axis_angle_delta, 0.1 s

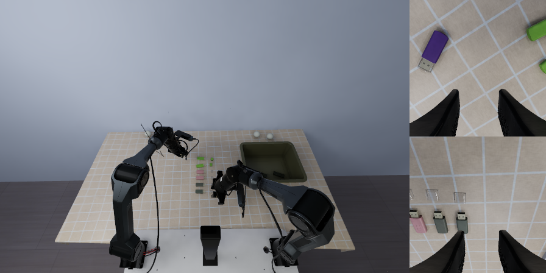R 219 -31 87, 3 36 -93, -100 1 -3, 34. L 437 148 77, 13 -17 -98, -51 -86 8, 33. Camera -70 9 866, 62 0 -78, -1 -100 -1

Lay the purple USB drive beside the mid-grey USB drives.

right position: -0.4 0.2 -0.1; rotation: 0.47 0.73 -0.49 1.2; gripper: 3.5
left position: 2.2 0.8 -0.2; rotation: 0.43 -0.25 -0.87 13.3; gripper: 3.4
